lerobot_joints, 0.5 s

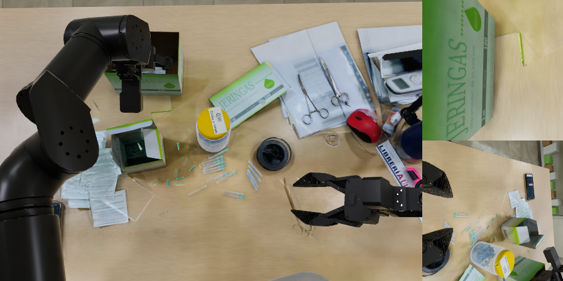R joints 64 -88 -42 -137 -46 14 36, 285 -133 179, 7 76 -64, 100 -9 0, 49. L joints 85 165 41 -37 -30 -43 -16, 636 235 54, 29 0 -96, -1 100 0, 87. Camera 207 46 967, 24 1 -97, 4 -100 0
{"right_j1.pos": 64.4, "right_j2.pos": -88.5, "right_j3.pos": -42.0, "right_j4.pos": -136.7, "right_j5.pos": -46.5, "right_j6.pos": 14.0, "right_j7.pos": 36.3, "right_grip.pos": 53, "left_j1.pos": 85.2, "left_j2.pos": 164.7, "left_j3.pos": 40.7, "left_j4.pos": -37.0, "left_j5.pos": -30.0, "left_j6.pos": -43.4, "left_j7.pos": -16.4, "left_grip.pos": 94}

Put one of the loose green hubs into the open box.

{"right_j1.pos": 64.4, "right_j2.pos": -88.5, "right_j3.pos": -42.0, "right_j4.pos": -136.7, "right_j5.pos": -46.5, "right_j6.pos": 14.0, "right_j7.pos": 36.3, "right_grip.pos": 53, "left_j1.pos": 73.1, "left_j2.pos": 158.5, "left_j3.pos": 42.8, "left_j4.pos": -49.2, "left_j5.pos": -25.5, "left_j6.pos": -46.6, "left_j7.pos": -24.8, "left_grip.pos": 93}
